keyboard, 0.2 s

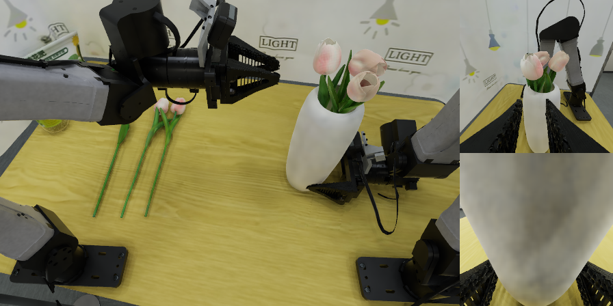R 160 505 289, -99 7 9, 9 0 100, 87. L 52 271 318, 100 1 -7, -6 -2 -100, 30. Camera 544, -2 84 55, 100 3 0

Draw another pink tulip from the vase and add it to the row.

R> x6 L> d22 f7 k4 e2 l1
